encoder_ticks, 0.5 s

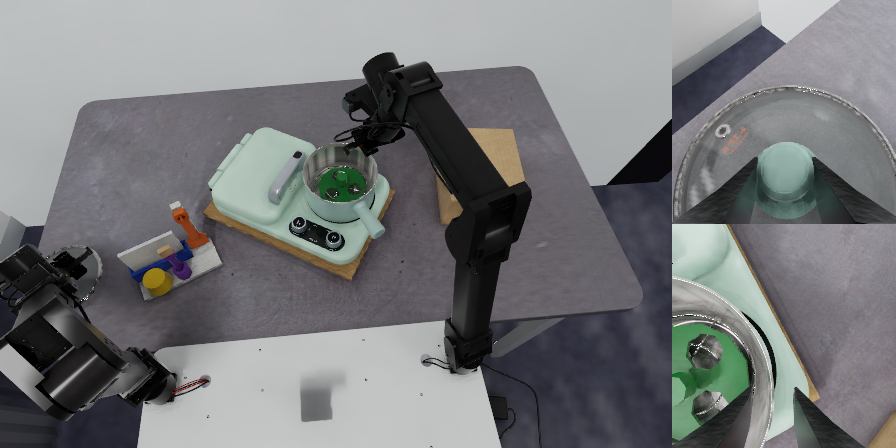R joints 18 109 114 -73 -4 -11, 413 -160 209, 32 18 -93, 49 -87 0, 25. L joints 46 71 29 1 2 -1, 242 536 75, 53 51 -68, 70 -72 0, 33. Camera -146 -44 865, 50 -3 -87, -9 -100 -1
2254,3287,3346,1221,2004,1926,25,2568,2852,2376,2058,2067,2037,33

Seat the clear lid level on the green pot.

2217,3157,3202,1286,2009,1942,41,2500,2831,2433,2017,2080,2050,15
